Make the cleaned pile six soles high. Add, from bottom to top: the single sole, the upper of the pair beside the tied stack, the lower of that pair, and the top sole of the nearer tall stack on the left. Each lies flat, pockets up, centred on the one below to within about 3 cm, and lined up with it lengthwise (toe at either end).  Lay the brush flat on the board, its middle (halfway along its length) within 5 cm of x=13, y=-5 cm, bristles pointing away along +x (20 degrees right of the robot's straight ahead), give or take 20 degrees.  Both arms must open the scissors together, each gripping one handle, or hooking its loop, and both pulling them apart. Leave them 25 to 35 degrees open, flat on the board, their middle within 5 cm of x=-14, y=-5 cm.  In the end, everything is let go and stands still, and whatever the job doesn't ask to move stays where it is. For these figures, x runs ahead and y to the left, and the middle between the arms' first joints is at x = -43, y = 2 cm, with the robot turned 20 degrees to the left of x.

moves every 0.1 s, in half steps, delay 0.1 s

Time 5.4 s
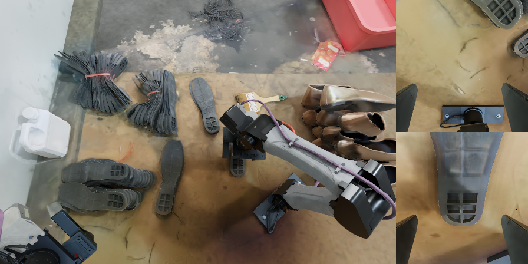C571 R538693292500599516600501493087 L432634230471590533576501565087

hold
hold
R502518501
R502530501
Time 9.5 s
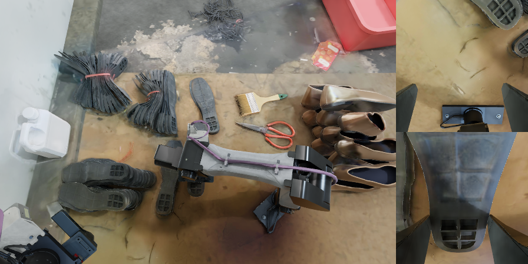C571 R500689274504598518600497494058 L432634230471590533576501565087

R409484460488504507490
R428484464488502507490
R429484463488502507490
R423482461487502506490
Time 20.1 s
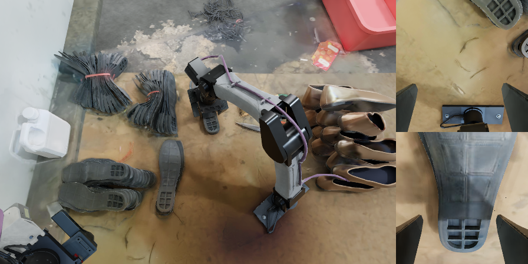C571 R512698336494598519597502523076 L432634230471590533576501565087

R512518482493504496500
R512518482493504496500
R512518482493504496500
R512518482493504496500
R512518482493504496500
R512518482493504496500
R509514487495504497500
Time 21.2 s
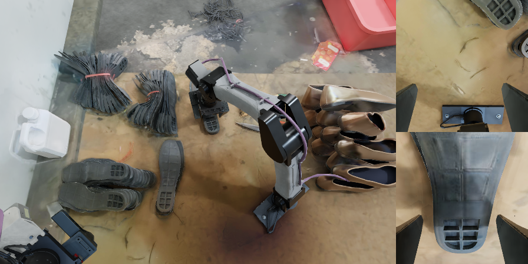C571 R513700334496598517598501522076 L432634230471590533576501565087

R502504497
R502504497
R502504497
R502504497
R502504497
R502502497
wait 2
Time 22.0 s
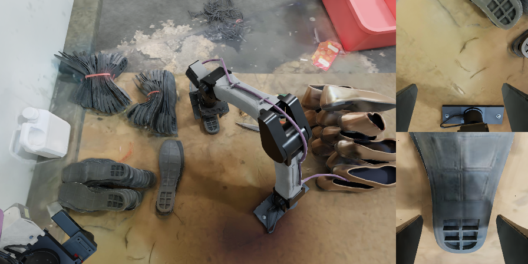C571 R513700334496599516598501521076 L432634230471590533576501565087

hold
R501500498500500500460
R501500498500500500460
R500500500500500500460
R498500499499500502460
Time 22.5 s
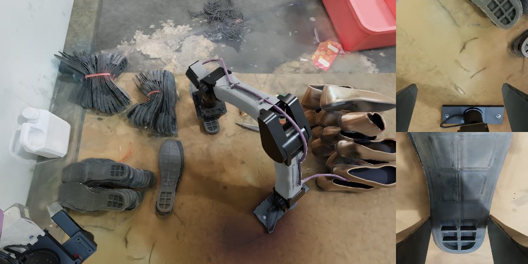C571 R514700334496599516598500521057 L432634230471590533576501565087

R498498499499500502460
R498498499499500502460
R498474499500504500490
R498450499502508501490
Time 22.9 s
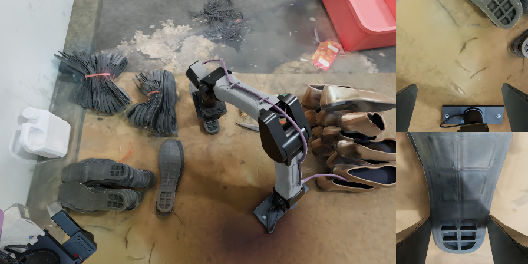C571 R513700333496599516598500521057 L432634230471590533576501565087

R483424472505516503490
R461402453511524505490
R450406438516524508490
R438418438523522513490
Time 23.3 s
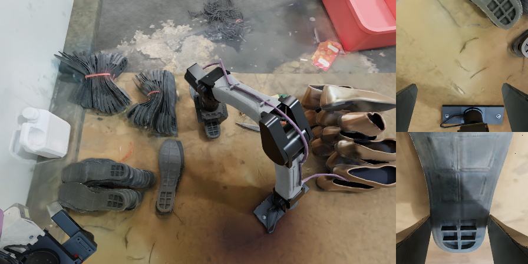C571 R514696325502599510599496513057 L432634230471590533576501565087

R446438436522522510490
R471460452516518505490
R474468452512518503490
R471468445512518503490
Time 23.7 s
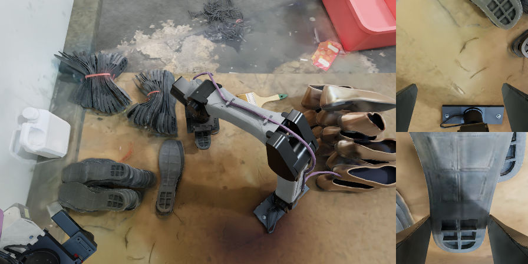C571 R506691314501599515600498506057 L432634230471590533576501565087

R464462431514520504490
R470460447514516507490
R471462450513516506490
R467464448511514505490
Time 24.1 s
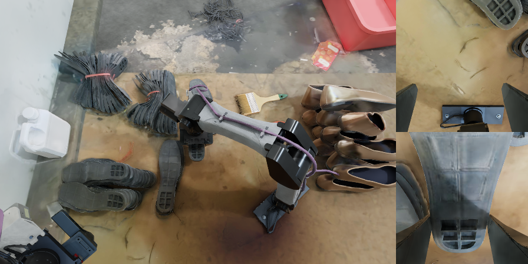C571 R500690304502599517600498499057 L432634230471590533576501565087

R462464434511514505490
R465464451510510507490
R459462456509510508490
R451462454506508509490
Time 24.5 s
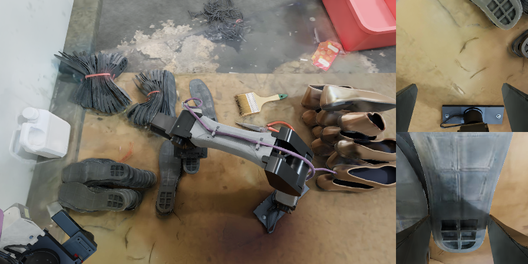C571 R497690292506598517600495495057 L432634230471590533576501565087

R438460445505506511490
R444468458505504511490
R446476455502504508490
R444478447497504508490
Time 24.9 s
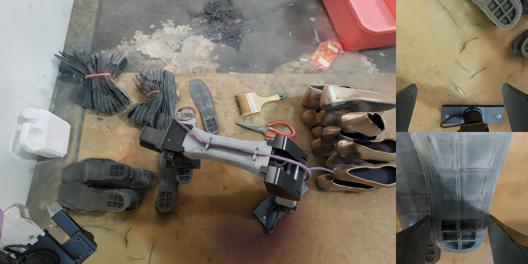C571 R491687284505598517600496493057 L432634230471590533576501565087

R431476433496502509490
R443476445496502509490
R444478447496502509490
R442476443497502508490
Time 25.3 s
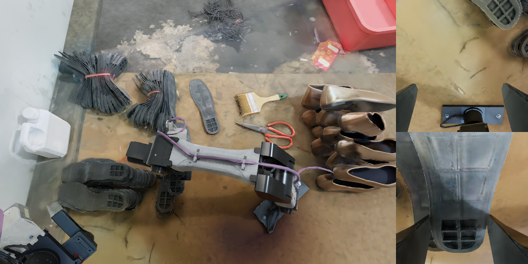C571 R484687275505599514600496492057 L432634230471590533576501565087

R436476434496502509490
R445478442496500509490
R458494458495502508490
R467504471496502507490
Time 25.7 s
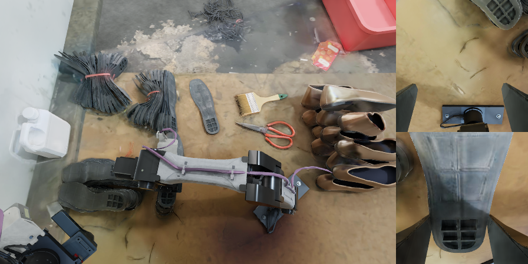C571 R477687266504599512600497492057 L432634230471590533576501565087

R470510476496502507490
R470510476497500508490
R472504477497498508490
R480500482498498506490
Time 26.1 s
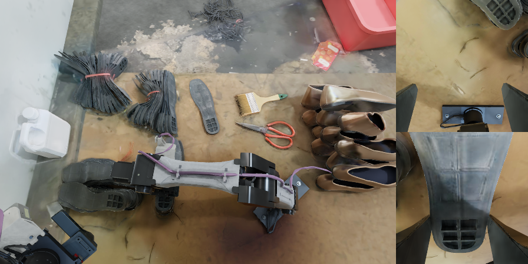C571 R474690263504599509599497491057 L432634230471590533576501565087

R488502490
R489502495
R497506498
R500508500
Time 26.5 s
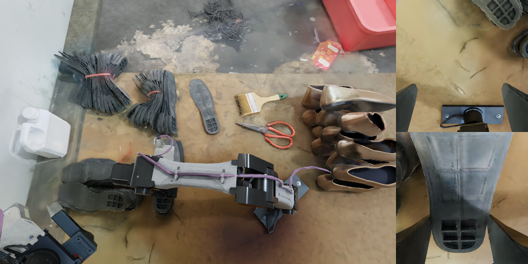C571 R473692262503600509600498490057 L432634230471590533576501565087

R502506501
hold
R498494499
R498492499
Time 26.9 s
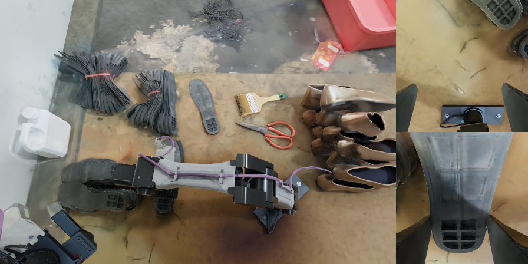C571 R473694262503600508600498490057 L432634230471590533576501565087

R498492499
R498492499
R498492499
R498492499
R498492499
R498492499
R498492499
R498492499
R497492501
R499492502
R499492502
R498492499
R498492499
R497494501
R499492502
R499492502
R498492499
R498492499
R497492501
R499492502
R499492502
R497492501
R498492499501498503520
R498492499501498503520
R499492502501498503518
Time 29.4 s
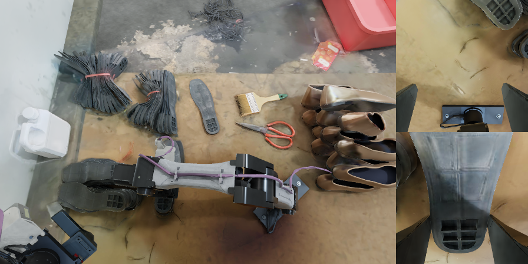C571 R473694262503600508600498490066 L432634230471590533576501565087

R497490501
R497490501
R497490501
R497490501
R498466499502496501500
R497444501503494502500
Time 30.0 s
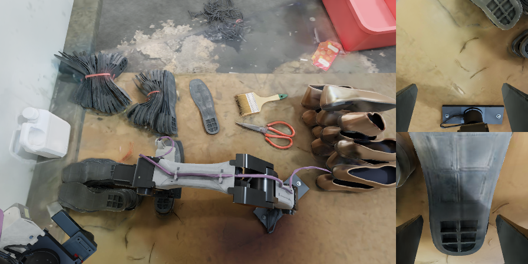C571 R474695262503600508600497490076 L432634230471590533576501565087

R506420530506488506500
R511408560507484512500
R527424580510484511500
R528440592510484514500
